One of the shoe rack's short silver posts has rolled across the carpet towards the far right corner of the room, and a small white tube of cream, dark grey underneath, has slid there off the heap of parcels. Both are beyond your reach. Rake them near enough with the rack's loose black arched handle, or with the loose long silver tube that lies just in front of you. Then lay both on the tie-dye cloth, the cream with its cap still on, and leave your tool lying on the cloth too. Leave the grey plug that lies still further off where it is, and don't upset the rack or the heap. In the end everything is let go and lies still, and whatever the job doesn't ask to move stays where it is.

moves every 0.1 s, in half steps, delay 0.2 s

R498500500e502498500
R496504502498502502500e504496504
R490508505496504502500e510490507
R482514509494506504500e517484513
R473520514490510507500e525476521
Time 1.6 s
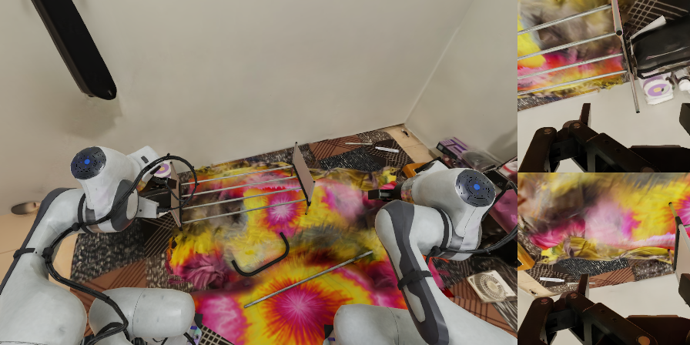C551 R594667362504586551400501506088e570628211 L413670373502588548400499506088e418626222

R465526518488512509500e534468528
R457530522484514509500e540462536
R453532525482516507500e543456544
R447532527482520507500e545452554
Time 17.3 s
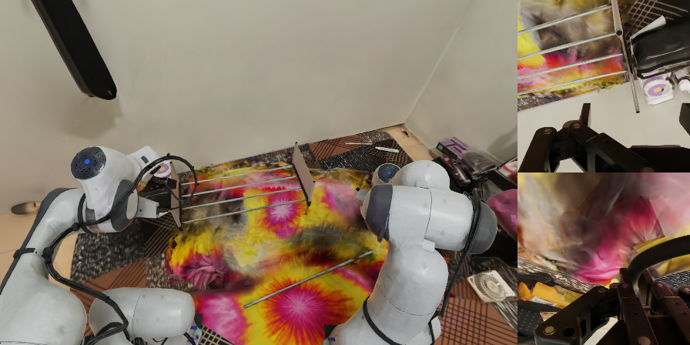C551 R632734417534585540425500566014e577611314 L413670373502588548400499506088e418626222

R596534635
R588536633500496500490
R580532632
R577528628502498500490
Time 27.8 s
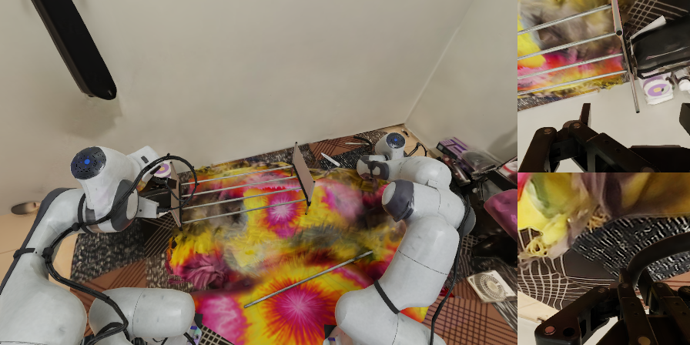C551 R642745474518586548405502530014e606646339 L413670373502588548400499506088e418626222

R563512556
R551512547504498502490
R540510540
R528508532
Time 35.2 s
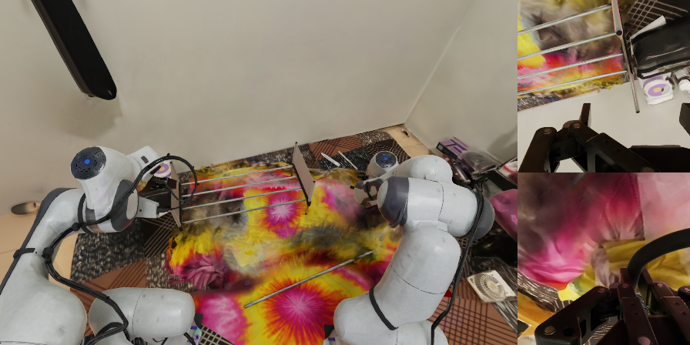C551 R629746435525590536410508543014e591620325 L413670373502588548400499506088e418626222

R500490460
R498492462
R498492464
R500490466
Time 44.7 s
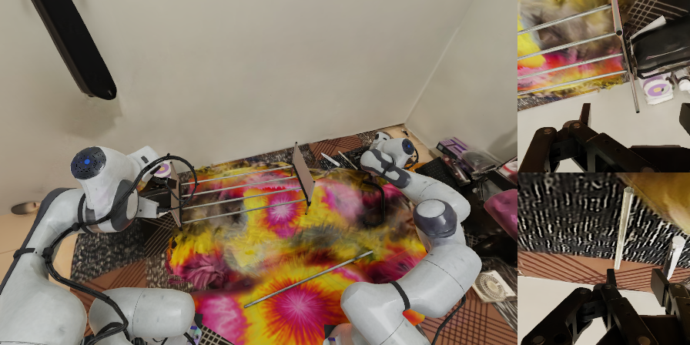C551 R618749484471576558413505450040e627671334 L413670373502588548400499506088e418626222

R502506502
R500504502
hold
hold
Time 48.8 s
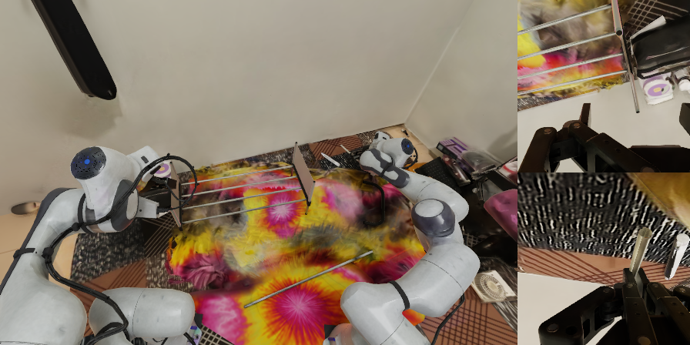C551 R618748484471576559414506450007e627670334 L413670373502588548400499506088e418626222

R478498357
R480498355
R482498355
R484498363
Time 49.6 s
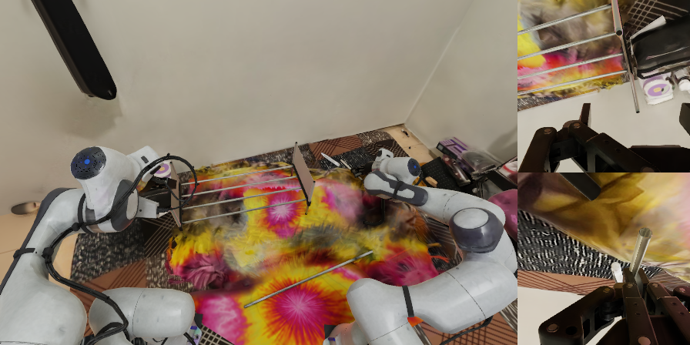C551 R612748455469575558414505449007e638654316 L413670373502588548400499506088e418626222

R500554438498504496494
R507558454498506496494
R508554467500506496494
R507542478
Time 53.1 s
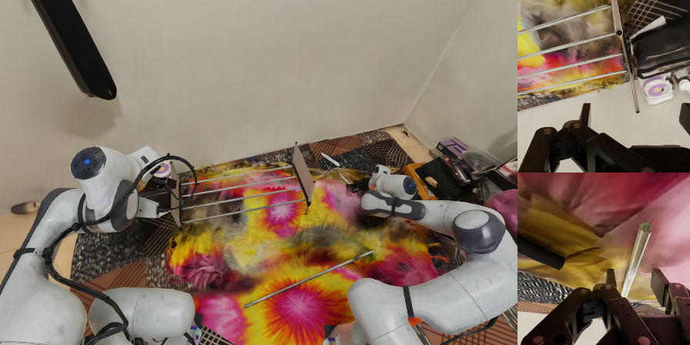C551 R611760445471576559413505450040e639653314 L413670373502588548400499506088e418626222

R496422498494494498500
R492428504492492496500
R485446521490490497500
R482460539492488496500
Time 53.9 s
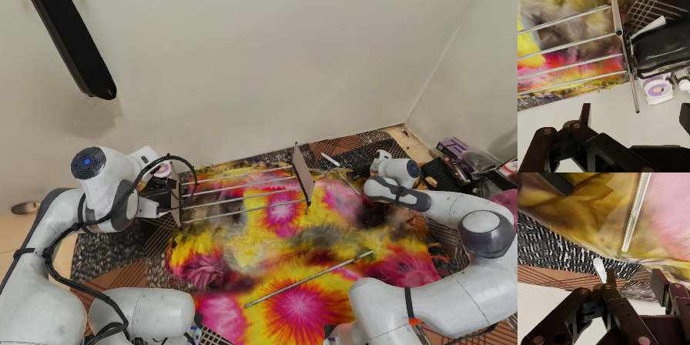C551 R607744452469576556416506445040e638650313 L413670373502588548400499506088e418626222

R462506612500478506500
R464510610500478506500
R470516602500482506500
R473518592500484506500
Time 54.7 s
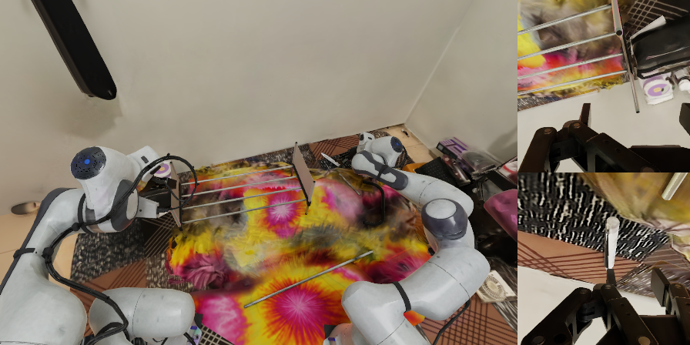C551 R597746477463578551425507434040e628666332 L413670373502588548400499506088e418626222

R494512530500494506500
R497508522500494506500
R499504514498494506500
R498500508498492504500
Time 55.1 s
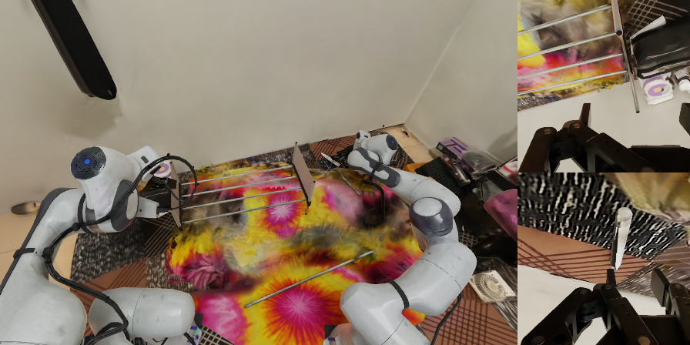C551 R595749483462577551426507433040e624671337 L413670373502588548400499506088e418626222

R498498506498492504500
R496496504500492504500
R496496502500494506500
R496496502500494506500
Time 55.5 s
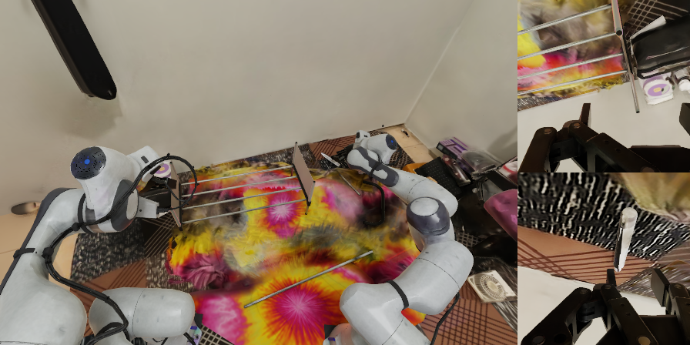C551 R596750484462577551426507433040e623673338 L413670373502588548400499506088e418626222

R496496502500494506500
R496496502500494506500
R496496502500494506500
R496496502500494506500
R496498502500494504500
R496498502
R496498502
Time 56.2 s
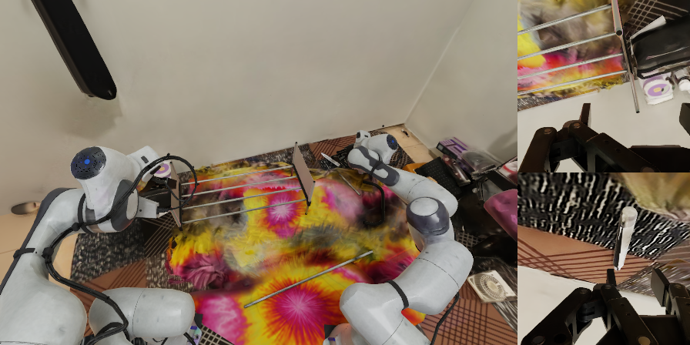C551 R596750484460577550426506433040e623673338 L413670373502588548400499506088e418626222

R496498502
R496498500
R496498500
R496498500
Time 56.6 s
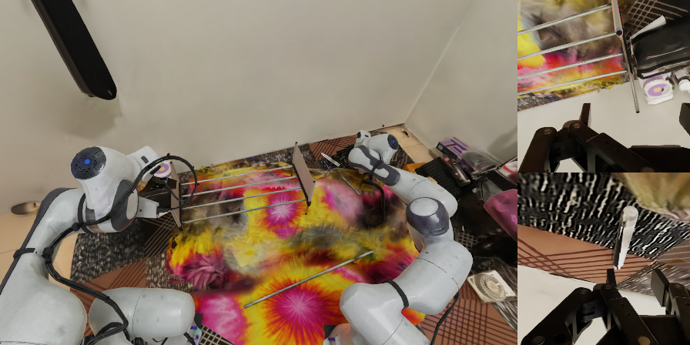C551 R596750484459577550427505432040e623674338 L413670373502588548400499506088e418626222

R496502502
R496506502
R496518506
R499528510
R499540514
R499550516
R501554516
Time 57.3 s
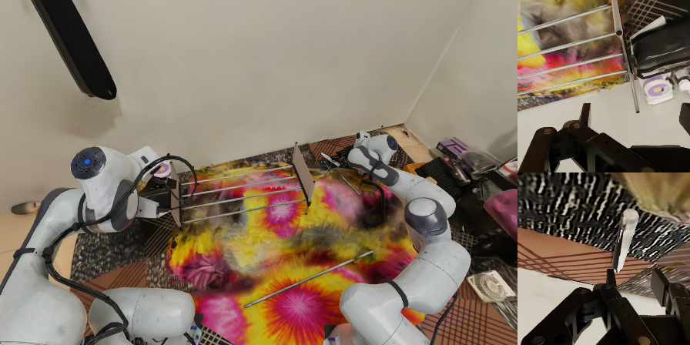C551 R595752485459576550427505432040e622676339 L413670373502588548400499506088e418626222

R501552516
R505544512
R505536510
R506526506
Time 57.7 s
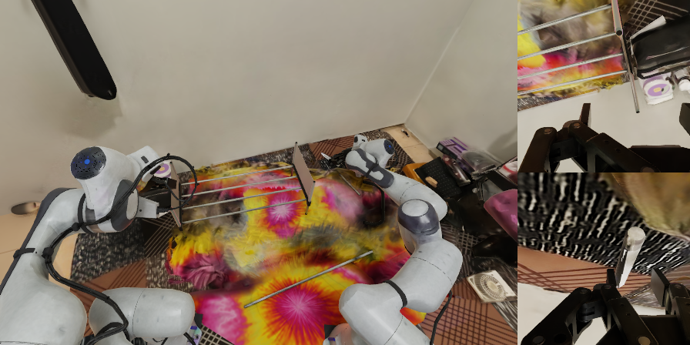C551 R594759486458576550427504431040e620681341 L413670373502588548400499506088e418626222

R506520504
R506512504500500496460e484494509
R504506502500500496460e486488509
R506506500498498494462
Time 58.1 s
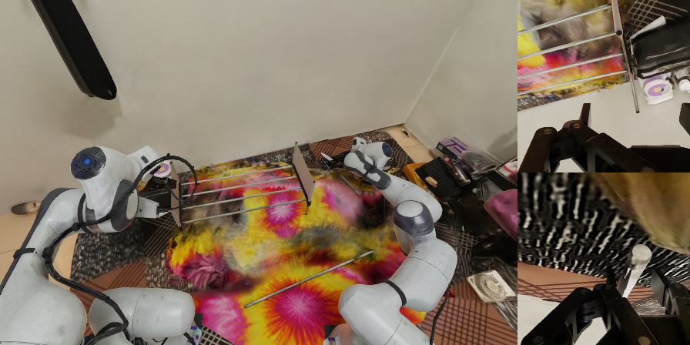C551 R594763487457575550427504432039e618685342 L413670373502588548400499506088e418626222

R508508498498500492478
R510508495498500492486
R510508493498500492486
R510502493498498492486
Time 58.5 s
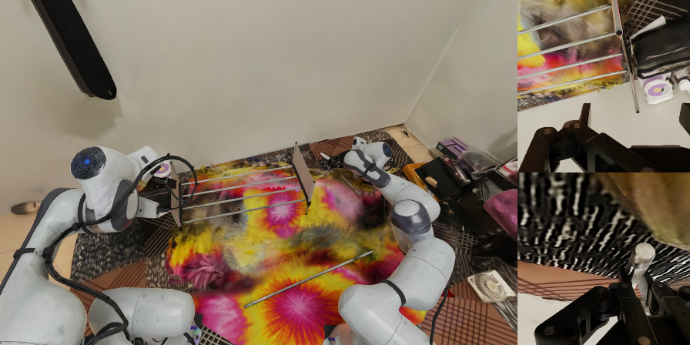C551 R594763488456574550427503432014e617685343 L413670373502588548400499506088e418626222

R510496493498498492490
R512478493498498492490
R512458493498500492490
R511436487498500492490
R509422479496500492490
R504424458494500494490
R500434438492500496490
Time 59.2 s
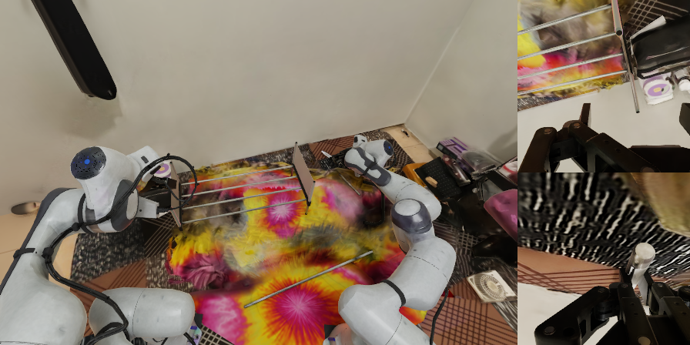C551 R595759490457574552427505432014e617682342 L413670373502588548400499506088e418626222

R499456414492500496490
R498472396492500498490
R497484382494502498490
R495492374494504498490
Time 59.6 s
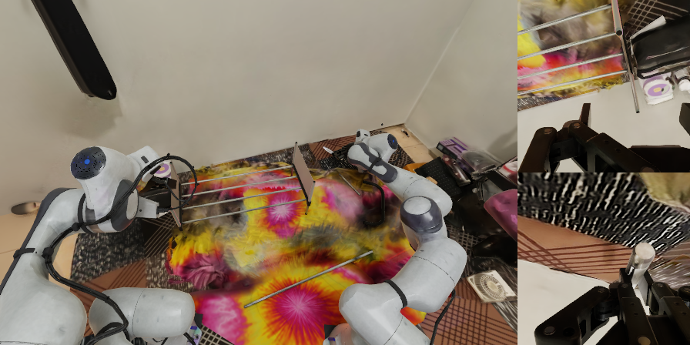C551 R595749486457575551428506431014e621674339 L413670373502588548400499506088e418626222

R490492364496504498490
R490492358496504496490
R490492356496502496490
R492492356494502494490
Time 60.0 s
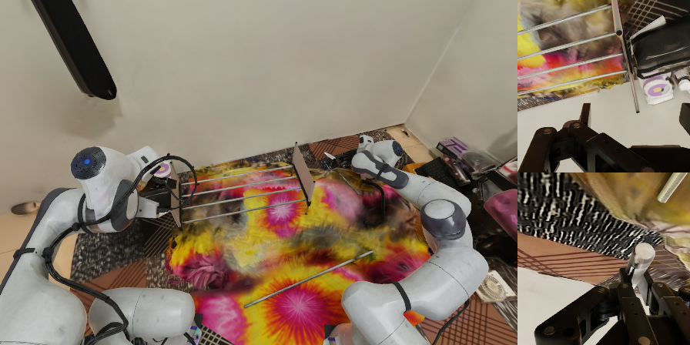C551 R595748474456575550428505431014e630666331 L413670373502588548400499506088e418626222

R494494366494504494490
R495498374496504494490
R496510390496504494490
R496522402496504494490
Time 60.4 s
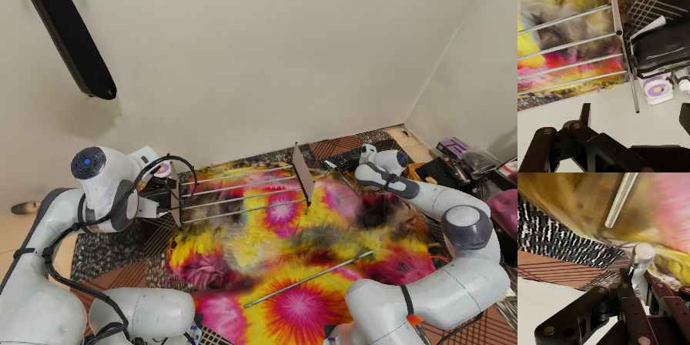C551 R593748459456575550429504430014e636658321 L413670373502588548400499506088e418626222

R498538422496506494490
R501552440498506494490
R505556454498506494490
R506554466498506494490
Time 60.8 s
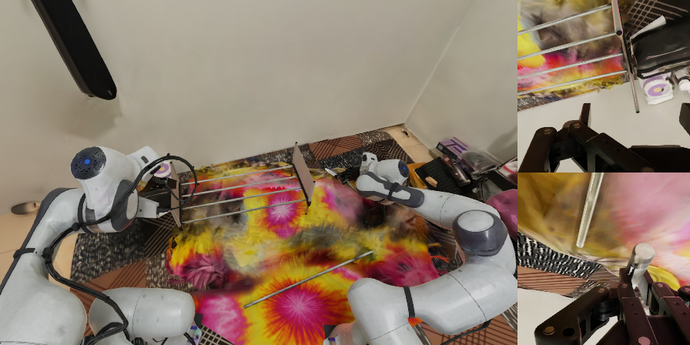C551 R592751449455575549429504430014e639655316 L413670373502588548400499506088e418626222

R503540478498506496490
R499530484
R499518488
R501512490
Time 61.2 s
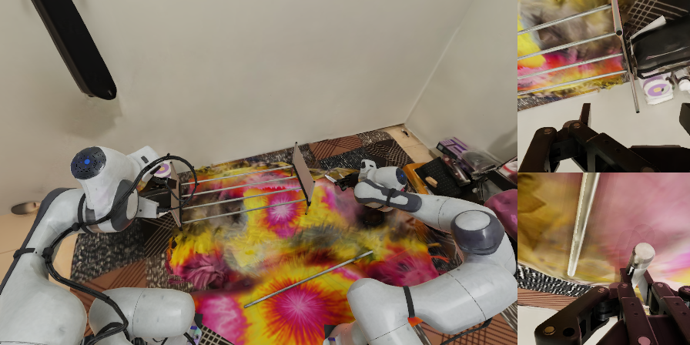C551 R593759445457576548429504430014e639656316 L413670373502588548400499506088e418626222

R504508492
R504506492
R504506492
R504506492
R504506492
R504506492
R503506490
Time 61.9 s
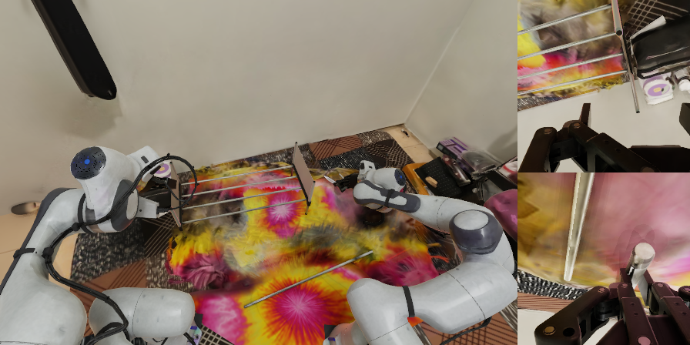C551 R592760445457576548429504430014e639657317 L413670373502588548400499506088e418626222

R499504490
R499500490
R500498492
R500498492
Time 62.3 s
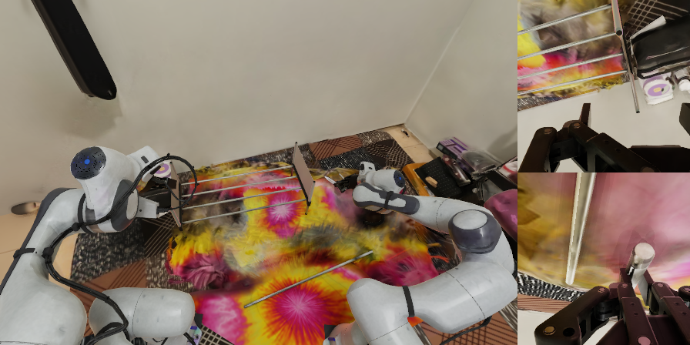C551 R593761445458576550427505431014e639657317 L413670373502588548400499506088e418626222

R500498492
R500498492
R500498492
R502498492
R504498494
R504498494
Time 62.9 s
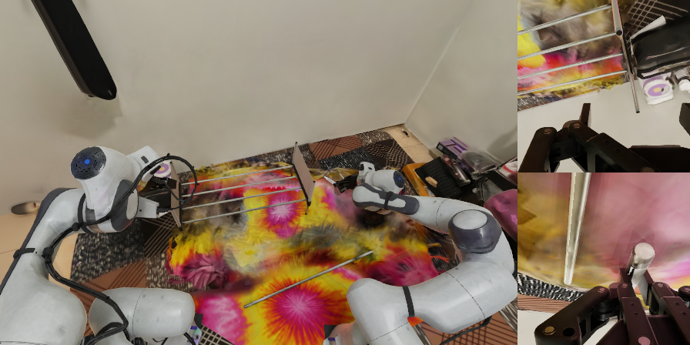C551 R592761445458576550427505432014e639657317 L413670373502588548400499506088e418626222

R506498494
R506498494500498498526
R506498494500498498526
R506498494500500498526
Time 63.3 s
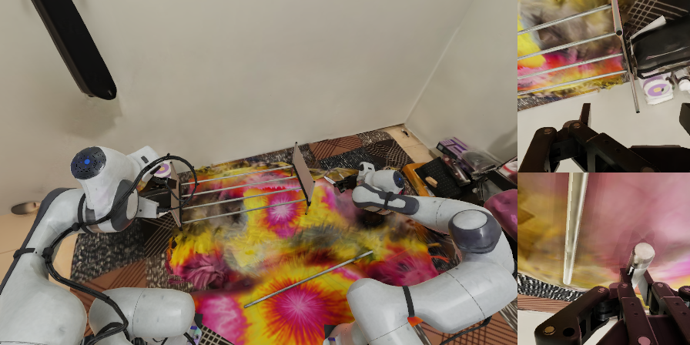C551 R592761445458576550427505432014e639657317 L413670373502588548400499506088e418626222

R506498494500500498515
R506490494
R506484494
R506464494
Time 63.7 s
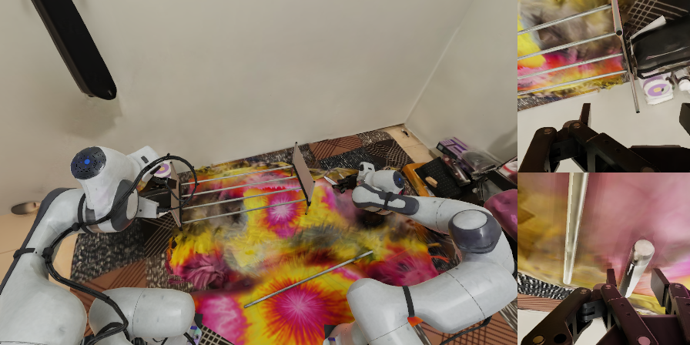C551 R592761445458576550427505432040e639657317 L413670373502588548400499506088e418626222

R506444492
R509418485
R515400475
R524396461494498498500
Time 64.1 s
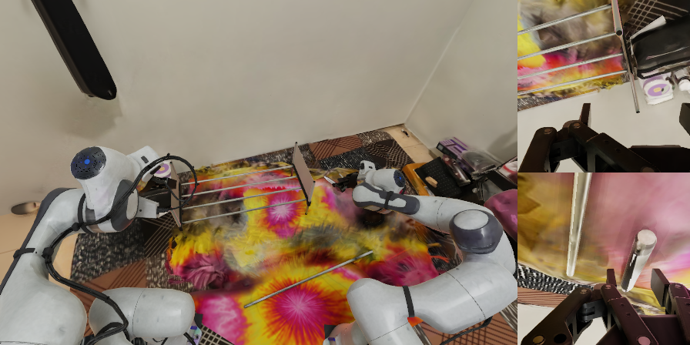C551 R592757446458575551427506432040e639655316 L413670373502588548400499506088e418626222

R529396450492498498500
R529410448492498498500
R523424451492498498500
R516446461492498500500
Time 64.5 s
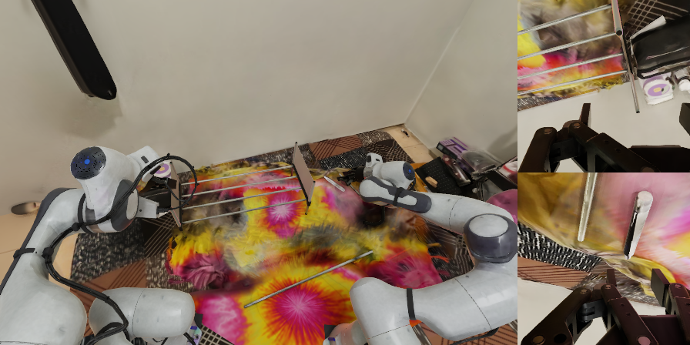C551 R595743444459575552427507432040e640648309 L413670373502588548400499506088e418626222

R508462469494498500500e502474464
R503476480494498502500
R501484486
R501488490
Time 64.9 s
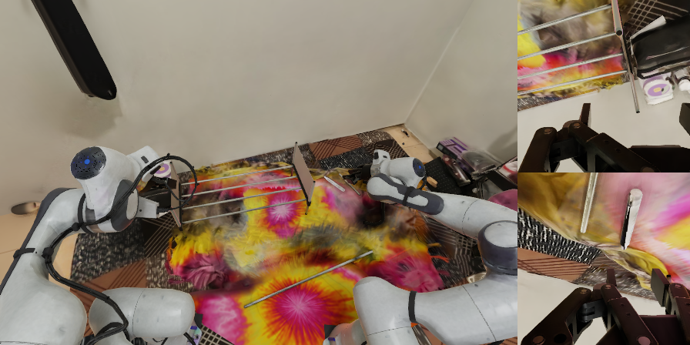C551 R598735439459576551427507432040e641643302 L413670373502588548400499506088e418626222

R502486494
R502486494
R504486496
R504490496
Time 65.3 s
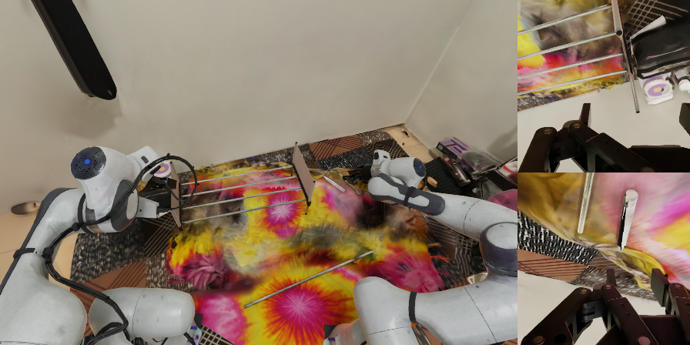C551 R598735438459576550427506431040e641643301 L413670373502588548400499506088e418626222

R504490496
R504490496
R502490496
R502490496
R502490496
R502490496
R502490496
R502490498
R504494498
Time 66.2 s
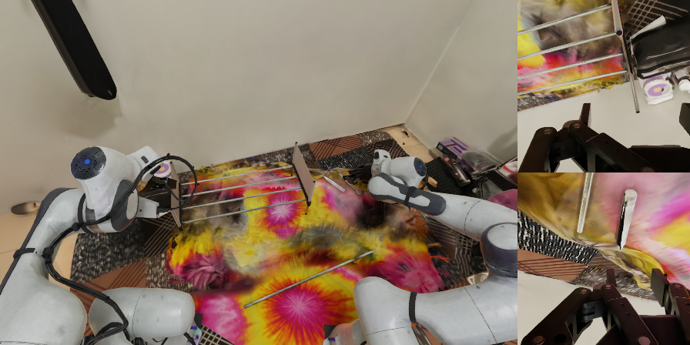C551 R598734438459576550428506431040e641643301 L413670373502588548400499506088e418626222

R502498500
hold
hold
hold
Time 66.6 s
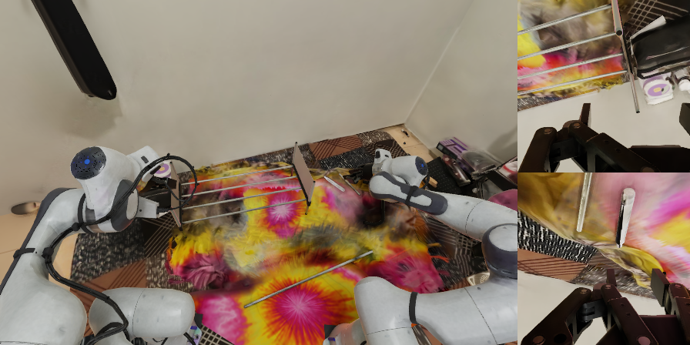C551 R598733438458576549427505432040e641643300 L413670373502588548400499506088e418626222

hold
hold
hold
hold
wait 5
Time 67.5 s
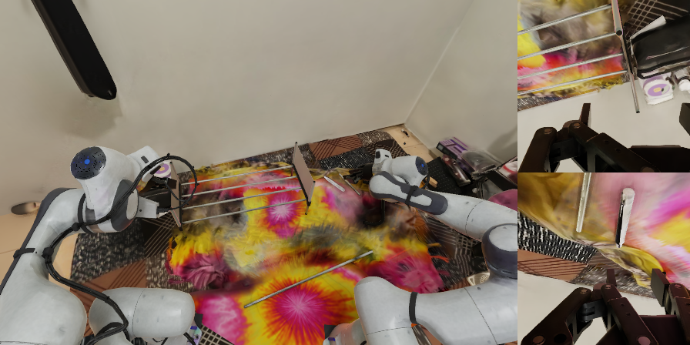C551 R598733438458576549427504432040e641643300 L413670373502588548400499506088e418626222

hold
hold
hold
hold
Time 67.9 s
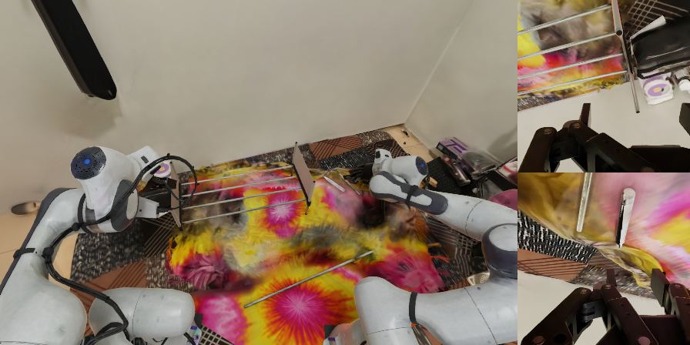C551 R598733438458576549427505431040e641643300 L413670373502588548400499506088e418626222

done
